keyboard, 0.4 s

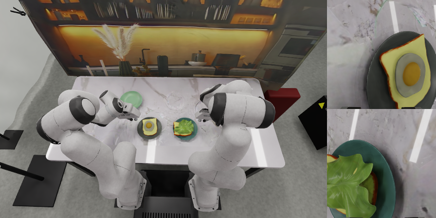R 240 1086 583, -51 85 -12, 83 53 20, 32. L -236 1086 598, 50 85 -15, 82 -52 -24, 32. Camera 1183, -2 85 53, 100 2 0

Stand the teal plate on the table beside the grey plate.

R> d50 r38 s2 z46 L> a50 r38 w1 z46
